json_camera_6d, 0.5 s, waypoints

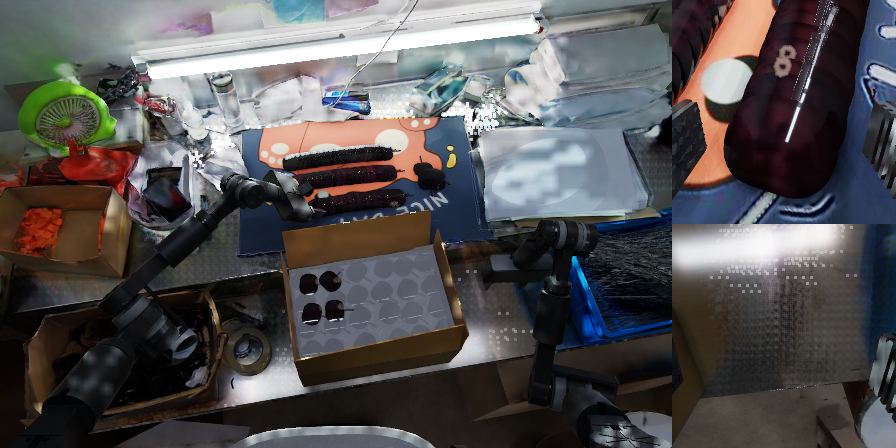R 425 152 1205, 2 47 88, 100 -2 -1, 80. L -61 -57 1311, 63 12 77, 45 75 -48, 68. Camera 1314, -2 -47 -88
{"right": {"position": [0.425, 0.152, 1.205], "rotation": [-0.014, -0.881, 0.472, 1.000, -0.020, -0.008], "gripper": 0.080}, "left": {"position": [-0.061, -0.057, 1.311], "rotation": [0.637, -0.647, -0.419, 0.446, 0.753, -0.484], "gripper": 0.068}}

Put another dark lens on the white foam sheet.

{"right": {"position": [0.425, 0.152, 1.205], "rotation": [-0.015, -0.881, 0.473, 1.000, -0.021, -0.008], "gripper": 0.080}, "left": {"position": [-0.063, -0.053, 1.320], "rotation": [0.637, -0.648, -0.418, 0.446, 0.752, -0.486], "gripper": 0.066}}
